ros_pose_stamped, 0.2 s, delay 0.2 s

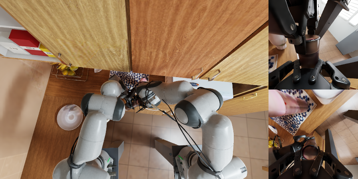R 419 23 232, -7 49 -87, -80 -55 -25, 59. L 402 49 162, -59 -51 -63, -80 48 35, 60. Camera 204 63 1457, 26 -1 -96, -3 -100 0
right_pose: {position: {x: 0.4195, y: 0.0227, z: 0.2322}, orientation: {x: -0.867, y: 0.426, z: 0.144, w: 0.213}}
right_gripper: {position: 0.0591}
left_pose: {position: {x: 0.4017, y: 0.0493, z: 0.1625}, orientation: {x: 0.505, y: -0.747, z: 0.052, w: 0.428}}
left_gripper: {position: 0.0596}

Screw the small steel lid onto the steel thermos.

right_pose: {position: {x: 0.4194, y: 0.0243, z: 0.2310}, orientation: {x: -0.651, y: 0.715, z: 0.214, w: 0.141}}
right_gripper: {position: 0.0190}
left_pose: {position: {x: 0.4014, y: 0.0494, z: 0.1631}, orientation: {x: 0.506, y: -0.747, z: 0.053, w: 0.429}}
left_gripper: {position: 0.0190}
